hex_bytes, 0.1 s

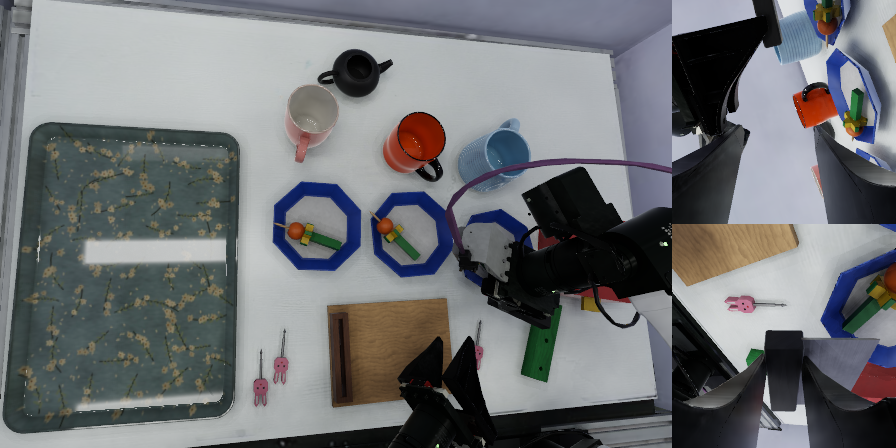R 384 575 -12, -15 97 -19, 35 23 91, 26. L 289 559 -83, 72 31 62, -33 94 -8, 52. Camera 708, 21 97 15, 98 -21 0

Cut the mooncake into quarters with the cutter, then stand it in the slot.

8817D284685384B89EFFF8027EB86A7E68027E85D5
